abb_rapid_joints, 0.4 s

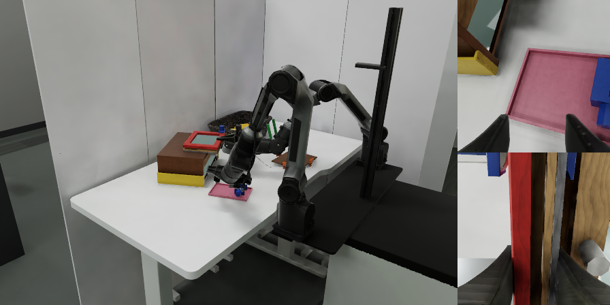R joints 53 137 -75 26 -60 77, 427 107 123, 87 49 0, 0 0 -100, 26. L joints 19 88 -16 70 -36 2, 275 260 68, 61 -41 -68, -74 -60 -30, 37. Camera -441 1112 636, 59 -71 -38, -77 -64 1
T_ROB_R: MoveAbsJ [53.4,137.0,-74.9,26.1,-60.5,76.7], vmax, fine, tool0;
T_ROB_R: g_MoveTo 25.8;
T_ROB_L: MoveAbsJ [19.0,87.8,-15.7,70.5,-36.1,2.5], vmax, fine, tool0;
T_ROB_L: g_MoveTo 37.1;

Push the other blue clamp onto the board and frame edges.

T_ROB_R: g_MoveTo 0.0;
T_ROB_L: MoveAbsJ [29.6,99.1,-14.7,80.5,-48.7,3.9], vmax, fine, tool0;
T_ROB_L: g_MoveTo 37.8;
